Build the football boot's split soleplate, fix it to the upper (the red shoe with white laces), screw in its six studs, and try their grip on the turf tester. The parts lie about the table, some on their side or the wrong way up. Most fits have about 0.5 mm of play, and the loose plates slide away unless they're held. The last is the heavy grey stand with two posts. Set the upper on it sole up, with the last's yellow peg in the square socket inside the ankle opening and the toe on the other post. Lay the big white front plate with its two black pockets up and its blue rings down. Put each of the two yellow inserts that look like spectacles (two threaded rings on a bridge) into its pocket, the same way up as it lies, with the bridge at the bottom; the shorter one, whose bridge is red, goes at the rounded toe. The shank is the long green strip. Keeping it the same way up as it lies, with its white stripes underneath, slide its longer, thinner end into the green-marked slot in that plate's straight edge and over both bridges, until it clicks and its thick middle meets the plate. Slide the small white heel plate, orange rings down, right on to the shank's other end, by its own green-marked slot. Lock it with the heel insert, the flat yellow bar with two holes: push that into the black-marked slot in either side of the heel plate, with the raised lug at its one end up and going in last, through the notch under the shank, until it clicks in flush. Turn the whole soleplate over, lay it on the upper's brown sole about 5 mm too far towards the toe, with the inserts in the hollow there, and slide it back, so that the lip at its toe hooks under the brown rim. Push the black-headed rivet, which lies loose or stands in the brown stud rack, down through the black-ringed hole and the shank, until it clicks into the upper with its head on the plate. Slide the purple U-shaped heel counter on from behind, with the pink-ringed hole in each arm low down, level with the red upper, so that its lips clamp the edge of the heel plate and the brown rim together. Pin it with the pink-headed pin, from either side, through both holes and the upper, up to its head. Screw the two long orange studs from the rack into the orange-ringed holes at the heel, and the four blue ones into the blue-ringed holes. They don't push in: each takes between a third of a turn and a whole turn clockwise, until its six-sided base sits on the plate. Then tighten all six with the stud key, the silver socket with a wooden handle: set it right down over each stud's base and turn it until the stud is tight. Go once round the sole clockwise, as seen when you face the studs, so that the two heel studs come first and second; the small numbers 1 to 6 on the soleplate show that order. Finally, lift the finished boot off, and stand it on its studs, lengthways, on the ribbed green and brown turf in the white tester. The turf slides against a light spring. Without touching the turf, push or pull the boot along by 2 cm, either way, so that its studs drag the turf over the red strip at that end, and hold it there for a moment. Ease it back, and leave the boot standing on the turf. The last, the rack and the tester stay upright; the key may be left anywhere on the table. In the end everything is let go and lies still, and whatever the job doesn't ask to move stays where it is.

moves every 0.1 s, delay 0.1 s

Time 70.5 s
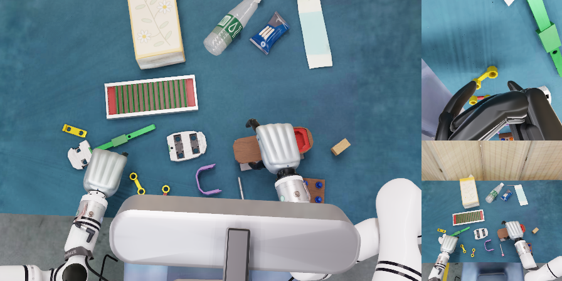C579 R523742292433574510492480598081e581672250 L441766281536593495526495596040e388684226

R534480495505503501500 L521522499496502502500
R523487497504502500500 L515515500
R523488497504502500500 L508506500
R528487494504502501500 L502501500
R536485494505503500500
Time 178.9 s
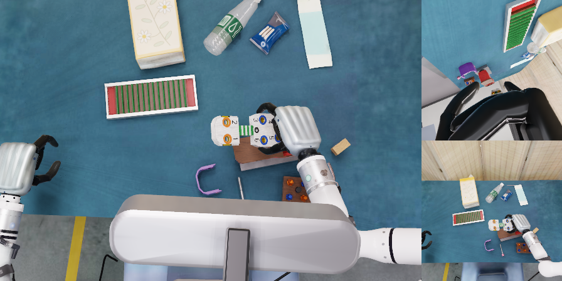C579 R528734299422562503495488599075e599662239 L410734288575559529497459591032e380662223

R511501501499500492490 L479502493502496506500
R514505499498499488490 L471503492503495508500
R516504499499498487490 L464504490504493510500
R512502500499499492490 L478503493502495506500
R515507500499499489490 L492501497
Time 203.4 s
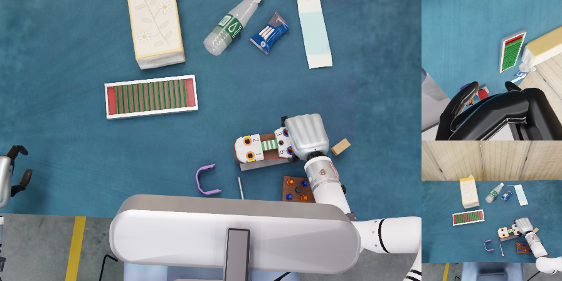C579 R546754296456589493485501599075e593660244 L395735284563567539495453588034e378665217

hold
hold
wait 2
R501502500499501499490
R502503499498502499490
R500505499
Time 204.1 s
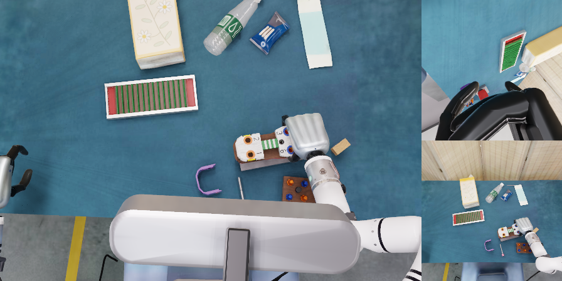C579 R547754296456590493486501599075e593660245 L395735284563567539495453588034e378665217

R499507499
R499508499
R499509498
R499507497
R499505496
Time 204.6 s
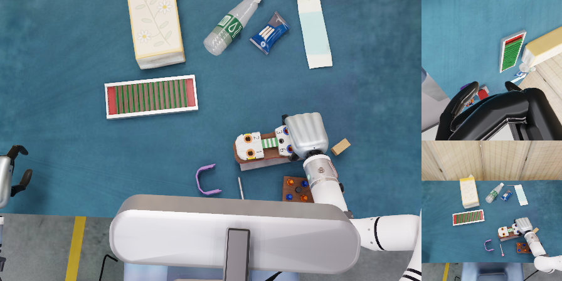C579 R547756297456590494487501599075e592662245 L395735284563567539495453588034e378665217

R499505495
R499505495
R499505495
R499505495
R500504495
R500504496
R500504496
R500504495
R500504495
R500504495
R500504495
R500500495
R500495495
R500491497
R500487503
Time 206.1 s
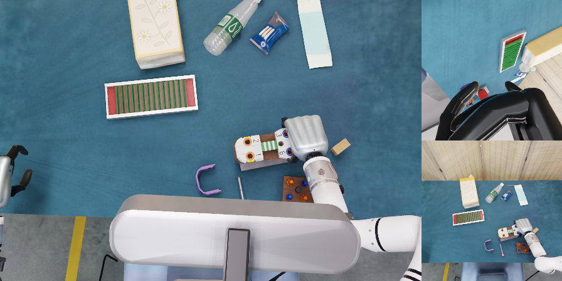C579 R547756295456589492487503599075e592661245 L395735284563567539495453588034e378665217

R500493503503499501490
R500499504504497502490
R501501503503498501490
R500500502
R499498502
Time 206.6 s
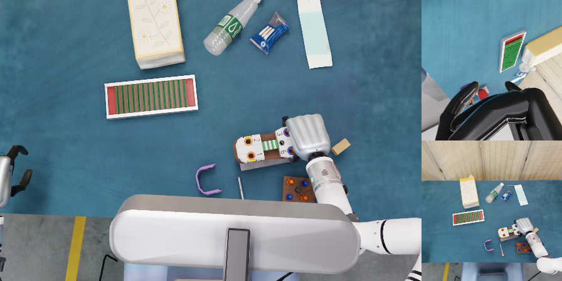C579 R547754296455589493485500599075e594661244 L395735284563567539495453588034e378665217

R500498502
R500498502
R500498502
R500498502
hold
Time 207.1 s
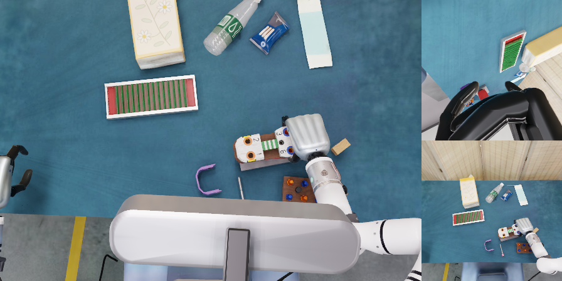C579 R546754296455589493485500599075e594661244 L395735284563567539495453588034e378665217

hold
R500500500494502500490
R501502499489503499490
R500503499492502499490
R500505500
R499504500
R498503501
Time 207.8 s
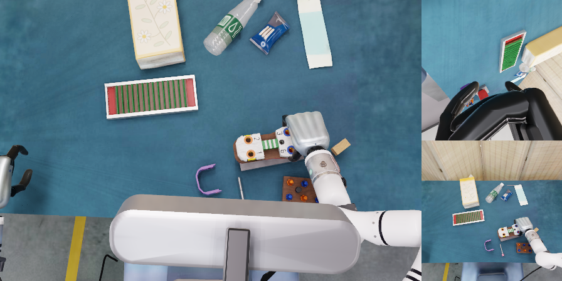C579 R547755296455588486488509599075e591656246 L395735284563567539495453588034e378665217

R499502501
R499501501
R499502500503500501490
R499503500506500502490
R500504498505500501490
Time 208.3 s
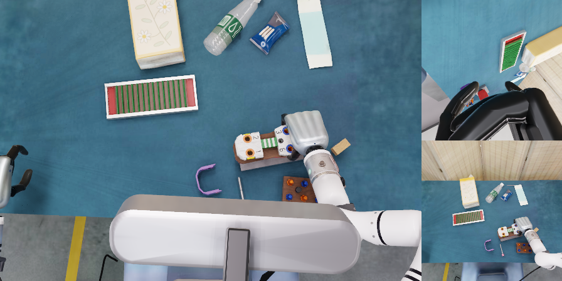C579 R546756297455588489487506599075e591658246 L395735284563567539495453588034e378665217

R501504498504500500490
R500503499
R500502498
hold
R500501499
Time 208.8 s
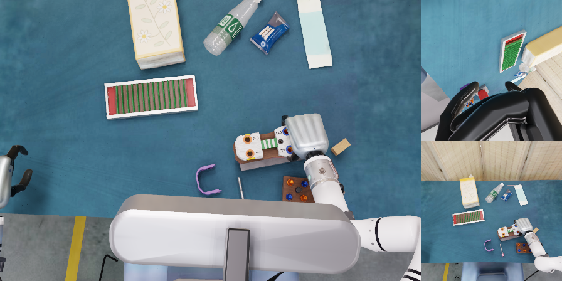C579 R546757297454589493487501599075e593663245 L395735284563567539495453588034e378665217

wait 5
R499501498499498500490
R498501497499496500490
R497500497500497500490
R496500498
R495500498
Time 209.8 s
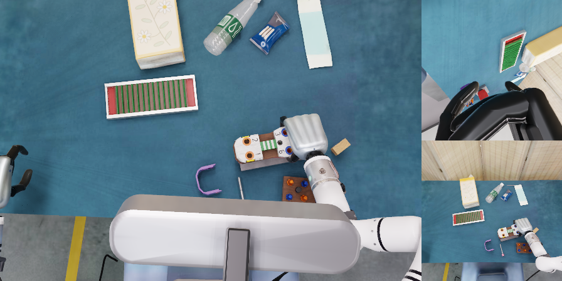C579 R546757296455589492484501599075e593662244 L395735284563567539495453588034e378665217

R494500498
R495500498
R497500499
R497500499
R497500498
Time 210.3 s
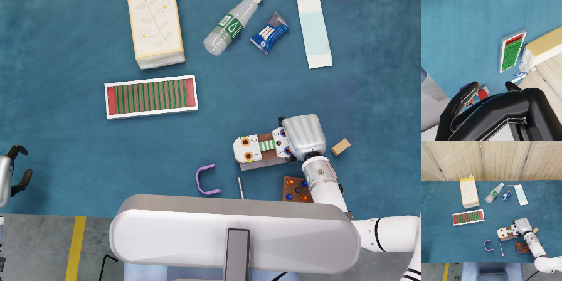C579 R545757296455589492484501599075e592663245 L395735284563567539495453588034e378665217

R497500498
R497500499
R498500499
R498500499
R498500499
R498500499
R498500499
R498500499
R498500499
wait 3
R498500499499499500514
hold
R498500499500499501518
R504500502501501500511
R507500504501502499507
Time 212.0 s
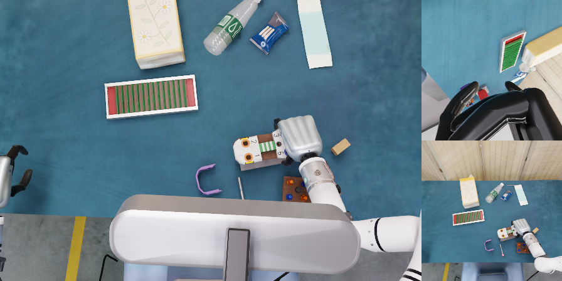C579 R543757295454588490482502598083e592662245 L395735284563567539495453588034e378665217

R505500503
R506482502500499499500
R509465501
R509465500502493499496
R507476494502487499500
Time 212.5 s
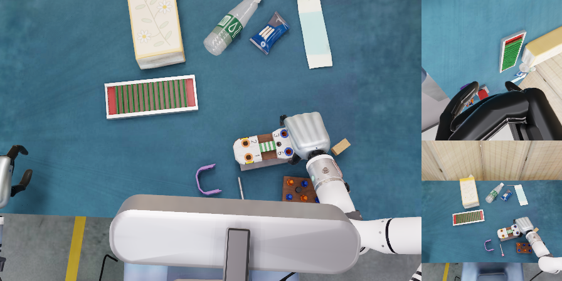C579 R545749295455589490480502598086e594655243 L395735284563567539495453588034e378665217

R506490493501491499479
R504497498500497499480
R501500499500500500470
R501499501500500500480
R502498498500497500480
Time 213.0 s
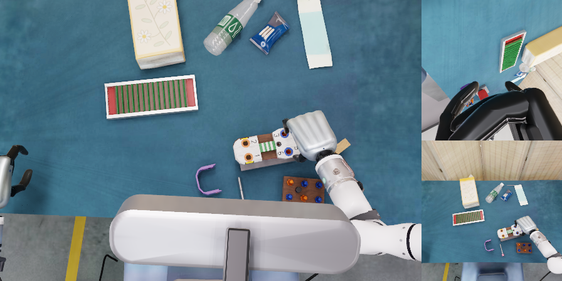C579 R547745294457589486471501596048e598648238 L395735284563567539495453588034e378665217

R503496495501493500489
R506495491502487499500
R507495488501482498500
R508496486502479497500
R508498486502479497500
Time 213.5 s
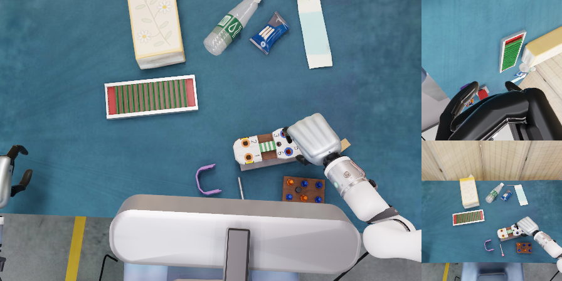C579 R547743290459589480455500589032e603645232 L395735284563567539495453588034e378665217

R509500485502479497500
R509500486503478496500
R509502485504478496500
R507502485504478497500
R506503485503478497500
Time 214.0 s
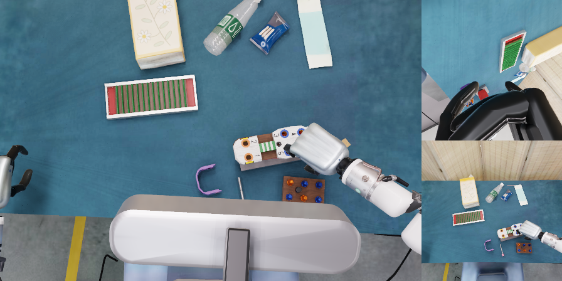C579 R551742282472591469424499566032e606643227 L395735284563567539495453588034e378665217

R504505485502478498500
R503510484502478499500
R503514484502478499500
R502523484501480499500
R502528486501483499500
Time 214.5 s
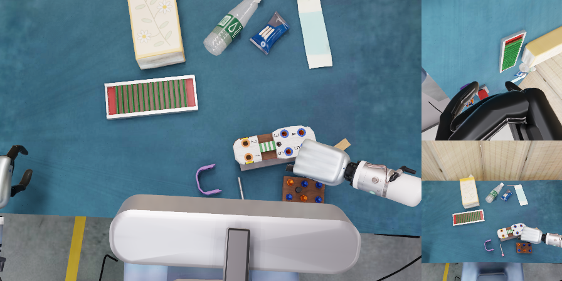C579 R554747275488593465406500534032e602647233 L395735284563567539495453588034e378665217

R501525487500487500500
R499520491499491500500
R499517493499494500500
R499515495500496500500
R500512496500497500500
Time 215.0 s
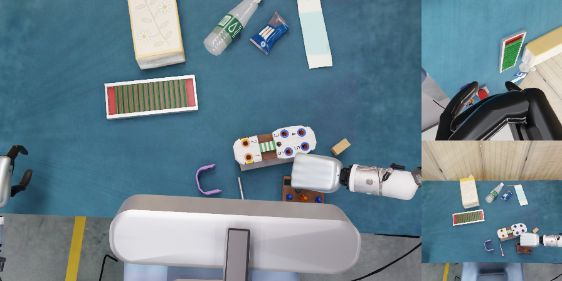C579 R555757271495593464401501517032e600658238 L395735284563567539495453588034e378665217

R500510496
R500509496500498501500
R500508496500497500500
R500508496
R500507497500498500500
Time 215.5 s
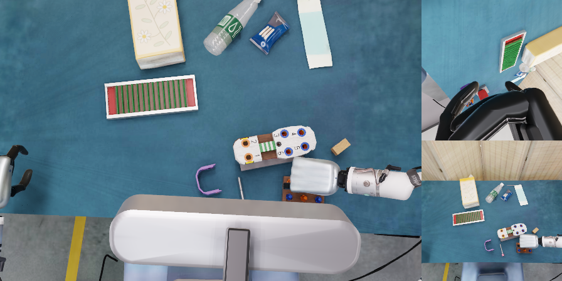C579 R555762270497593464401501513032e599664238 L395735284563567539495453588034e378665217

R500506498
R500504498
R500502498
hold
hold
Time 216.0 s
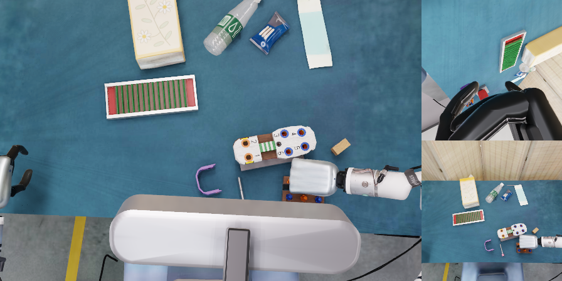C579 R555765270497593465401501511032e599666239 L395735284563567539495453588034e378665217

hold
R499506497
R499511497499499501500
R499512496
R498507497
R499506498
R500507499
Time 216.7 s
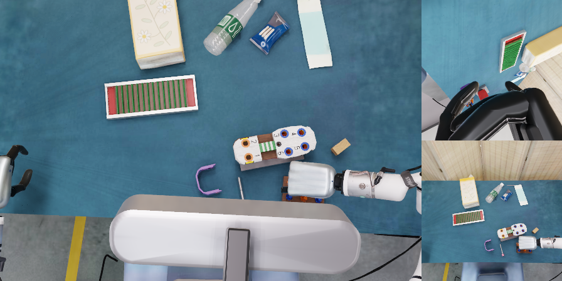C579 R555769269497593464401501510032e598671239 L395735284563567539495453588034e378665217

R500508498
R500507498
R500505499500500500486
R500503499500500500486
R500502499500500500480
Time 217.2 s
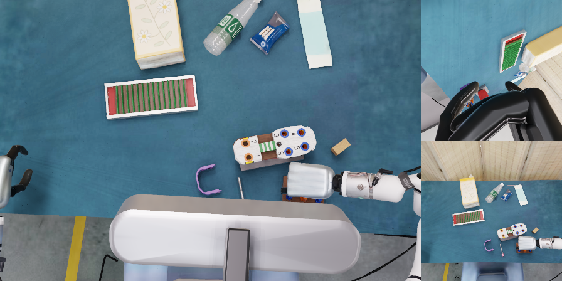C579 R555772268497593464401501510020e597674238 L395735284563567539495453588034e378665217

R500502499500500500486
R500501499500500500491
R500501499500500500491
R500501500500500500491
hold
hold
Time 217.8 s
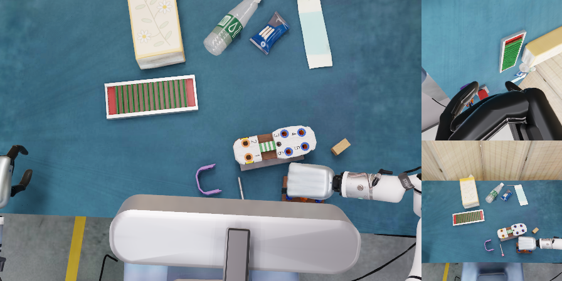C579 R555772268497593464401500510014e597674238 L395735284563567539495453588035e378665217

hold
R500495500
R500489500
R501484501
R501483503
R501488503
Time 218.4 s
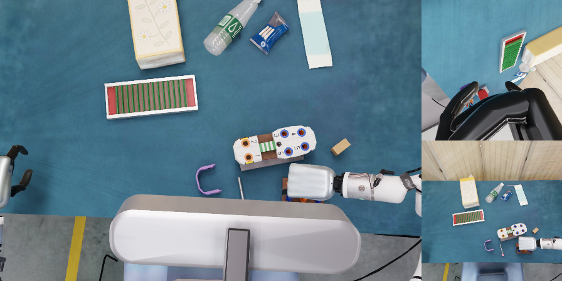C579 R554768267497593463401501510014e598670238 L395735284563567539495453588035e378665217

R501494503
R501498502
R501498503
R501498503
R500498501
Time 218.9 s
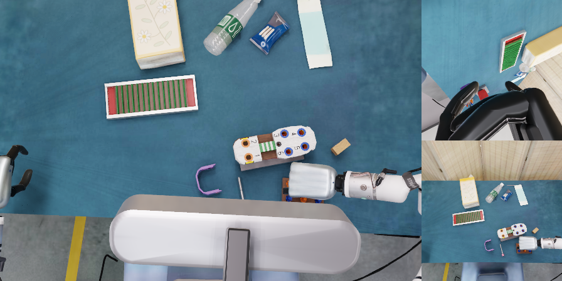C579 R555767268497593464401501510014e599668238 L395735284563567539495453588035e378665217

R499498501
R500498501
hold
hold
hold
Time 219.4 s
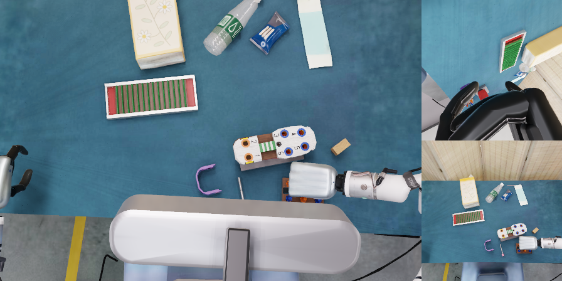C579 R555766268497593464401501510014e599666238 L395735284563567539495453588035e378665217

hold
R498477504
R495453508500502500491
R495441515501504499491
R496443515501504499491
R489453526502506500491
R482462536502508500491
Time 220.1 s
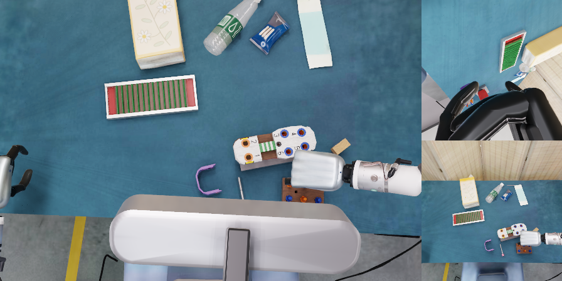C579 R552743273495593464401500515014e598647238 L395735284563567539495453588035e378665217

R480482537502509500491
R482497533502508499491
R485505525500507499491
R485503521500506501491
R492502512500503501491
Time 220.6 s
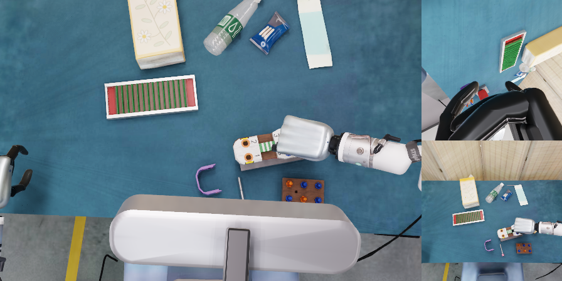C579 R544737288491594467404501528014e594641240 L395735284563567539495453588035e378665217

R495507507500502500491
R496511506
R495512506
R496510505500502500491
R496508504
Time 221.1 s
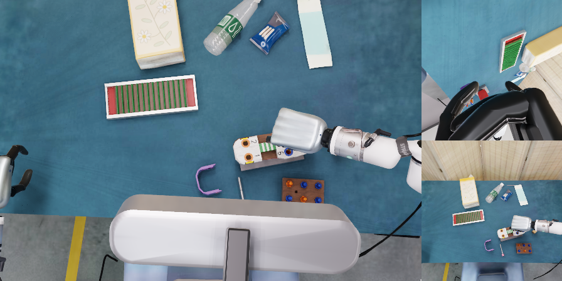C579 R542740292490594468405500531014e593645243 L395735284563567539495453588035e378665217

R497507503
R498507503
R497507503500501500491
R497506503
R499504501
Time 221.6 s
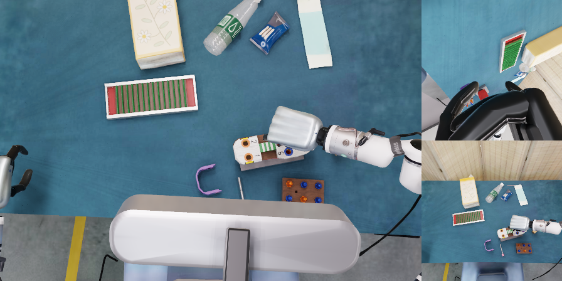C579 R541744294489594468406500533014e592648244 L395735284563567539495453588035e378665217

R500502500
hold
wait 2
R500503502498501503491
R501504503497502506491
R501506500498501504491
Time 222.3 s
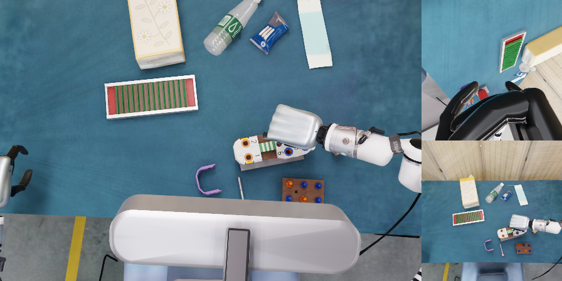C579 R541745296486593467406498535014e592650244 L395735284563567539495453588035e378665217

R500507498
R499507498
R500508499
R500505499
R500502499
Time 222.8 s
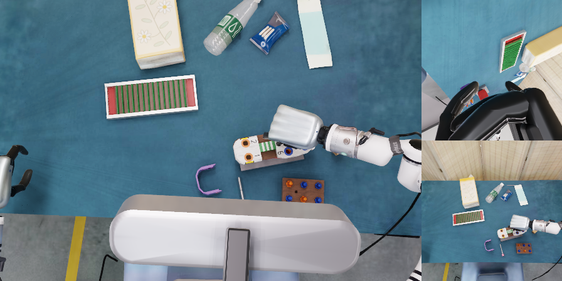C579 R541748296483593466407496535014e593654245 L395735284563567539495453588035e378665217

hold
hold
R500503498503499498491
R500505497506499496491
R501504499504500498491
R502503500
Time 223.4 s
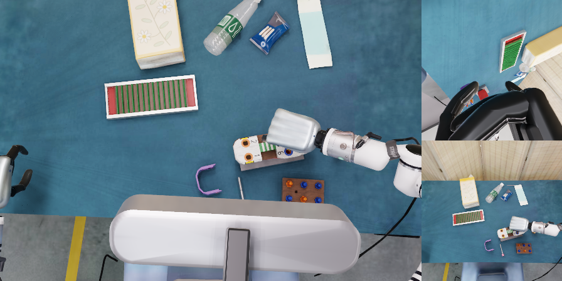C579 R541749295487595471406497534014e593654244 L395735284563567539495453588035e378665217

R501502500
R499502500
R500503500
R501504500
R501503499
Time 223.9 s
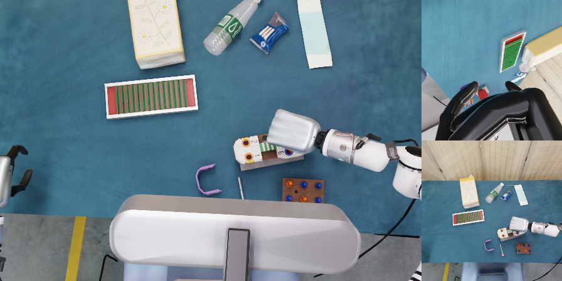C579 R541750295487595471406497534014e594655244 L395735284563567539495453588035e378665217

R501502499
R501502499
R501502499
R501502499
R501502499
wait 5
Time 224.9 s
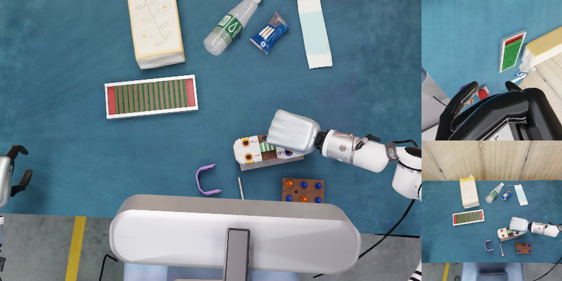C579 R541751295486595471406497534014e594656244 L395735284563567539495453588035e378665217

hold
R501503500
R501506500
R501506500
R501506500
R502507500
R502506499
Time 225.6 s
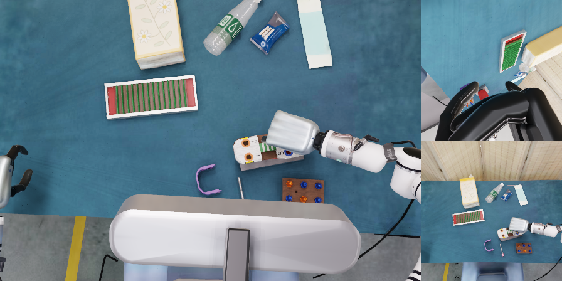C579 R541753295486595471406497534014e593658244 L395735284563567539495453588035e378665217

R502503499
R502502500
R502502500
R502502499
R502502499
R502502500
R502502500
R502502499
R502502499
R502502500
R502502500
R502502499
R502502499
R502502499499500499514 L515504499501505504500
R502501500499500499506 L529508498501510508500
R502501499 L531508498500510506500
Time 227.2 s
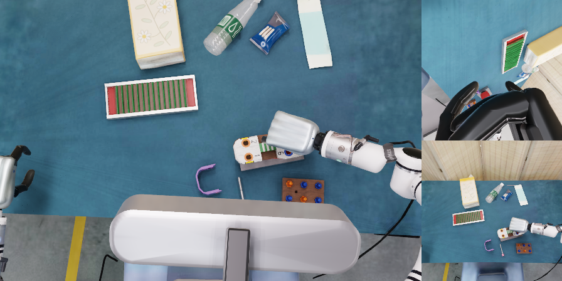C579 R541754295486595471406496534014e593659244 L398736283561570537501453588035e378666218

R502501499500500499514 L530508498500510506500
R501500500500500499515 L534509498500512507500
R500498501500500500510 L531508498500510506500
R500497502500500500505 L530508498500510506496
R500498502 L534510497499511508500
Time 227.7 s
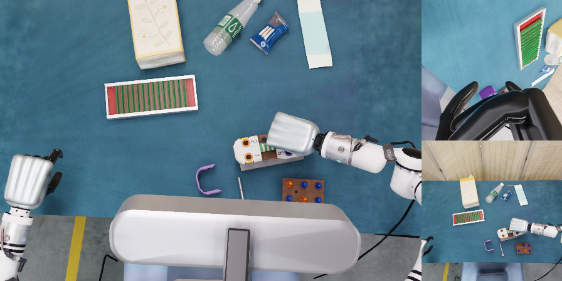C579 R541755294487595470406498534023e593658244 L413740282557578527523453585035e381670222

R499498502 L530509497499510506500
R500484503501501501500 L531508497500510506500
R502470504 L533509498500511508500
R502468506501501502500 L532508497499510506500
R509478500502507505500 L530508497500510506500
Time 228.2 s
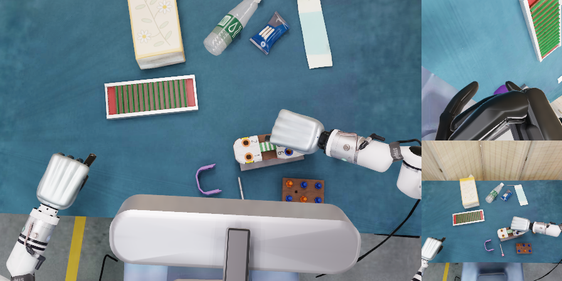C579 R543748295487595471406498535024e595654243 L428745281549585518544458579035e383671228

R518486494502512508500 L534510497500511508500
R521491495501512507500 L531508497499510506500
R519490496502512507500 L531508497499510506494
R519489494503513509500 L533509497500511508494
R519492495502512508500 L531508496499510506500
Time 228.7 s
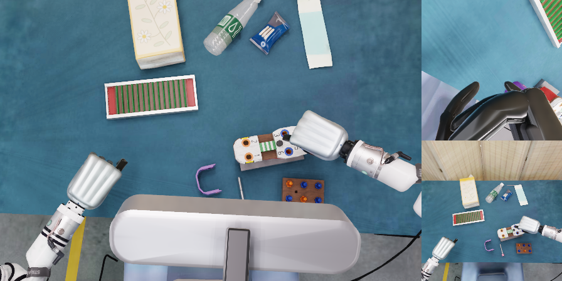C579 R552743292474594478415488551024e603651234 L443749280539591511563465569031e388672234

R519491495502512508500 L530508497499510507500
R521489494503513509500 L533510498500511508500
R520491495502512507500 L531508497499510506500
R519491496502512507500 L530508497499509507500
R521489496503514509500 L533509498500511508500
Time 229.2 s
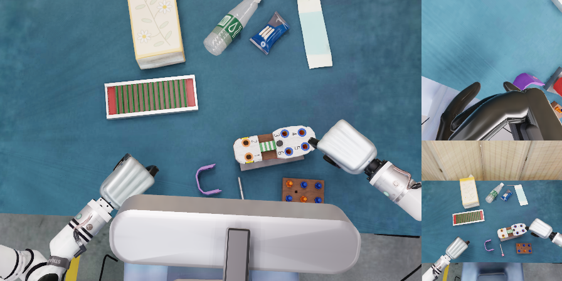C579 R563741288460591488429477567024e610653223 L458753278527596505579475556029e394673242

R521492496502512507500 L532507497499510506500
R520492496502512507500 L530507497500510507494
R521489495504513508500 L534509497500511508494e517500515
R520491495503512508500 L531507497499509506500
R519492495503512508500 L531507497499509506500
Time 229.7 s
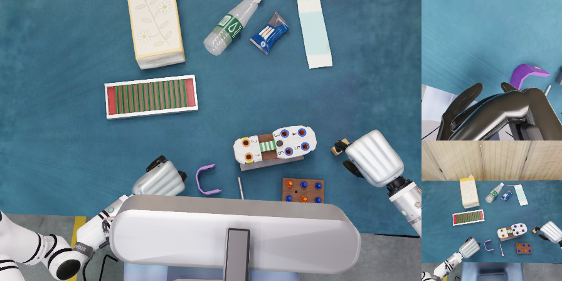C579 R574738285450586500446469578024e614655214 L472757277515599502590486542023e401673250

R521490496503514509500 L534509497500511508500
R519492496502512507500 L531507496500510507500
R522491495503513508500 L527513496499509506500
R527489494504516509500 L526522497499509506500
R519493496503511507500 L518516498500506504500
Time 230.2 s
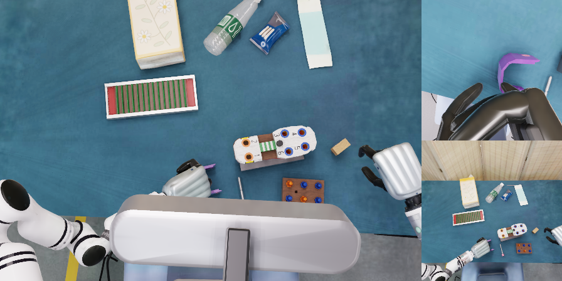C579 R584735281441580515468461586024e616658205 L486762275503600500596497527023e413672257

R516492497503510506500 L508505499
R518491497503511507500
R521492496503512507500
R511494499503507504500
R509494499502506504500
